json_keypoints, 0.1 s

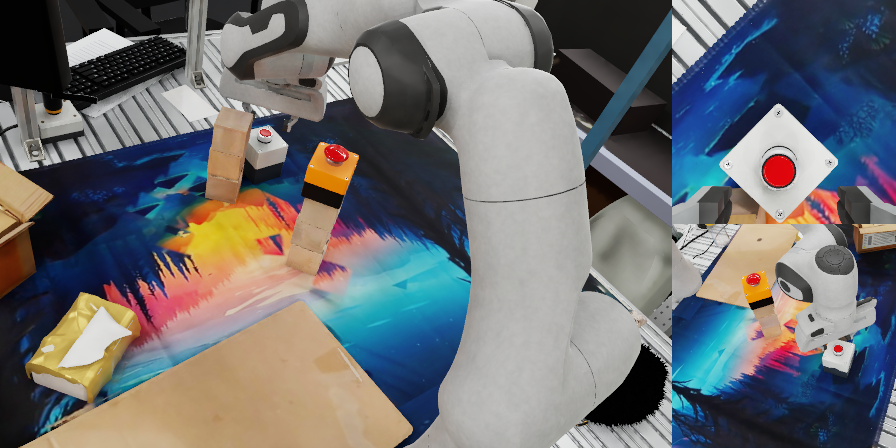R 687 -100 134, -1 -2 -100, -67 -74 2, 59. Camera -73 446 789, 50 -54 -68, -55 -80 23
{"arm": {"points": [688.2, -98.4, 254.2, 713.7, -71.1, 133.5, 660.8, -129.4, 134.9]}}

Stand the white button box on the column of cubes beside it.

{"arm": {"points": [697.0, -103.5, 247.3, 721.8, -73.3, 127.3, 670.7, -132.5, 127.4]}}
